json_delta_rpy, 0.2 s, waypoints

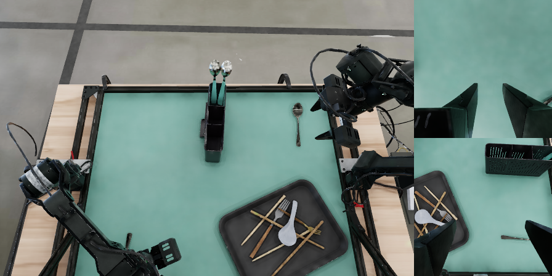R 78 -266 296, -1 53 -85, 100 0 -2, 80. L -237 172 83, 19 -21 -96, -35 90 -26, 28. Camera -298 21 1016, 42 0 -91, 0 -100 -1

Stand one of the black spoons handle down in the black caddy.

{"right": {"position": {"x": 0.3, "y": 0.3, "z": 0.8}, "rotation": {"roll": 0.1, "pitch": 0.0, "yaw": -0.2}}, "left": {"position": {"x": -29.9, "y": 99.9, "z": -3.6}, "rotation": {"roll": 14.0, "pitch": 0.8, "yaw": -24.7}}}
